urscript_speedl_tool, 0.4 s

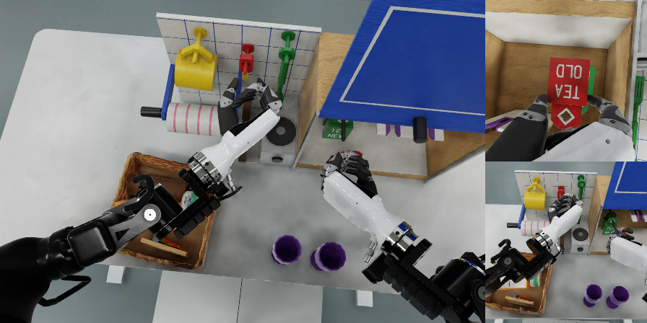R 195 614 212, 23 45 86, -97 11 20, 45, tips -3 134 203, -1 181 211, -20 118 166, -41 124 160, -62 131 156. L 13 541 327, -3 7 100, 100 2 3, 30, tips 13 118 201, 14 169 216, 27 115 170, 49 119 164, 70 124 158. Camera 757, 1 95 32, 100 -1 0

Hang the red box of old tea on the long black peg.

speedl(in_tool([-0.004, 0.021, 0.016, 0.03, 0.01, 0.00]), a=5) # right
rq_move(255) # right
set_thumb([0.000, 0.000, 0.000]) # right
set_index([0.000, 0.000, 0.000]) # right
set_middle([0.000, 0.000, 0.000]) # right
set_ring([0.000, 0.000, 0.000]) # right
set_little([0.000, 0.000, 0.000]) # right
speedl(in_tool([0.000, 0.000, 0.000, 0.00, 0.00, 0.00]), a=5) # left
rq_move(160) # left
set_thumb([0.000, 0.000, 0.000]) # left
set_index([0.000, 0.000, 0.000]) # left
set_middle([0.000, 0.000, 0.000]) # left
set_ring([0.000, 0.000, 0.000]) # left
set_little([0.000, 0.000, 0.000]) # left
